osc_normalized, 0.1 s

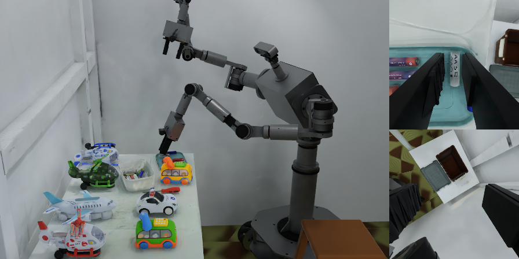R 416 -404 373, 31 3 -95, 65 -73 19, 72. L 605 72 41, 41 -6 -91, -15 -99 0, 21. Camera 1057 1743 766, -32 -88 -34, -94 34 0

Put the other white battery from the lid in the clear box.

[0.000, 0.000, 0.000, 0.000, 0.000, 0.000, -1.00, 0.000, -0.006, -0.011, 0.004, 0.006, 0.003, 0.43]
